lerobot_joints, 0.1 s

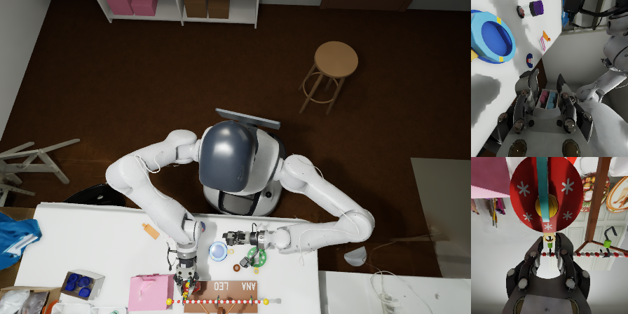R joints -124 70 130 -117 -105 -37 32, 546 -64 219, 91 21 -36, -21 98 4, 23. L joints -35 -31 58 -129 -66 -25 -7, 304 28 125, 18 -95 -25, -7 -27 96, 33. Camera 328 77 1340, -31 -8 -95, -25 97 0
{"right_j1.pos": -123.7, "right_j2.pos": 69.7, "right_j3.pos": 130.0, "right_j4.pos": -116.5, "right_j5.pos": -104.9, "right_j6.pos": -36.6, "right_j7.pos": 32.5, "right_grip.pos": 19, "left_j1.pos": -34.5, "left_j2.pos": -31.1, "left_j3.pos": 57.7, "left_j4.pos": -128.7, "left_j5.pos": -65.9, "left_j6.pos": -24.7, "left_j7.pos": -7.2, "left_grip.pos": 27}

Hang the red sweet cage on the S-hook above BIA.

{"right_j1.pos": -127.8, "right_j2.pos": 71.0, "right_j3.pos": 128.7, "right_j4.pos": -116.3, "right_j5.pos": -104.8, "right_j6.pos": -35.5, "right_j7.pos": 42.0, "right_grip.pos": 0, "left_j1.pos": -34.5, "left_j2.pos": -31.1, "left_j3.pos": 57.7, "left_j4.pos": -128.7, "left_j5.pos": -65.9, "left_j6.pos": -24.7, "left_j7.pos": -7.2, "left_grip.pos": 28}
